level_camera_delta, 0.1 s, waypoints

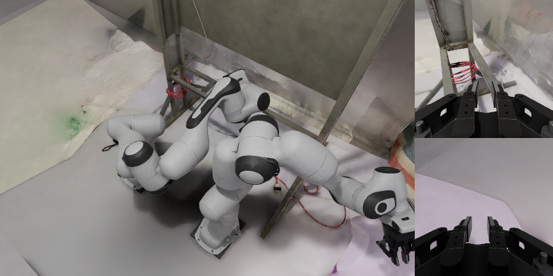R 647 1048 247, 27 73 -63, -96 18 -20, 24. L 60 966 994, -46 46 76, 86 -1 52, 20. Camera 1383, 0 82 58, 100 0 0

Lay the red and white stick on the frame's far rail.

done
